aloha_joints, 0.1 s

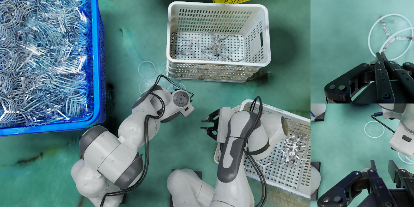R joints -26 -36 -9 -152 29 94 52, 290 -243 313, 6 64 -76, 100 -8 1, 27. L joints -41 17 3 -133 15 158 37, 449 -124 76, 20 1 -98, 98 -1 20, 3. Camera 162 -52 1317, 21 4 -98, 7 -100 -2
[-0.714, 0.305, 0.059, -2.327, 0.266, 2.766, 0.651, 0.03, -0.449, -0.636, -0.162, -2.660, 0.504, 1.646, 0.916, 0.30]

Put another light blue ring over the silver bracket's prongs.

[-0.724, 0.263, 0.078, -2.389, 0.301, 2.804, 0.623, 0.00, -0.449, -0.636, -0.162, -2.660, 0.504, 1.646, 0.916, 0.30]
